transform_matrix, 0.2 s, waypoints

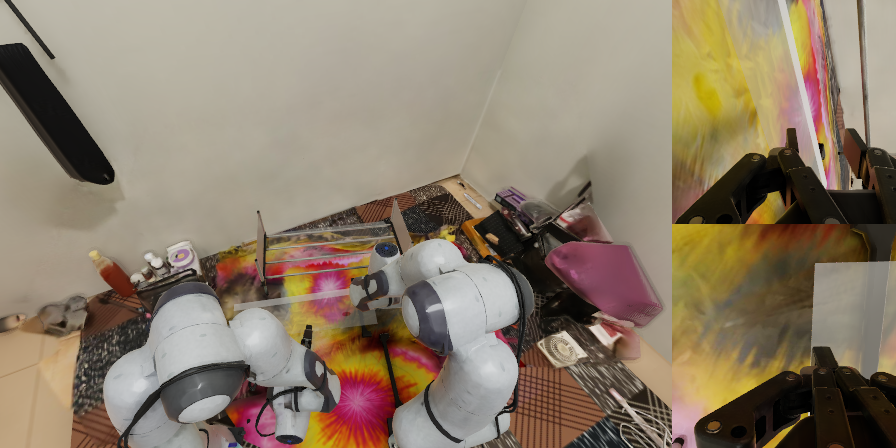R 430 -224 51, 1 0 -100, -2 100 0, 1. L 316 23 77, 93 -10 -36, 33 -20 92, 40. Camera -114 -43 1131, 66 -4 -75, -5 -100 1
right matrix: -1.000 -0.022 0.008 0.430 -0.022 1.000 -0.003 -0.224 -0.008 -0.003 -1.000 0.051; gripper: 0.001
left matrix: 0.166 0.333 0.928 0.316 0.974 -0.202 -0.102 0.023 0.154 0.921 -0.358 0.077; gripper: 0.040

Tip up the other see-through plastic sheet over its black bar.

right matrix: -1.000 -0.007 0.006 0.437 -0.007 1.000 0.002 -0.218 -0.006 0.002 -1.000 0.041; gripper: 0.000
left matrix: 0.134 0.321 0.937 0.315 0.978 -0.198 -0.072 0.028 0.162 0.926 -0.341 0.079
